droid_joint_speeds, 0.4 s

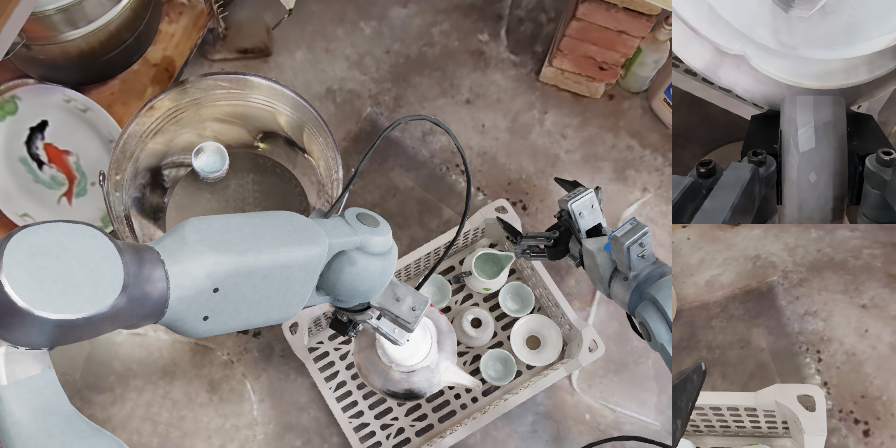R joints -95 55 39 107 29 -20 -14, 427 -333 239, 79 22 -57, 26 -97 -1, 101. L joints -31 -85 100 -94 -29 26 43, 342 -57 224, -4 -4 -100, -62 78 -1, 22. Camera 122 52 1444, 28 -10 -95, -32 -95 0

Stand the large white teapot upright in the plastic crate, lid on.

[0.00, 0.00, 0.00, 0.00, 0.00, 0.00, 0.00, 0.00, 0.42, -0.04, -0.02, 0.26, 0.34, 0.11, 0.00, 1.00]
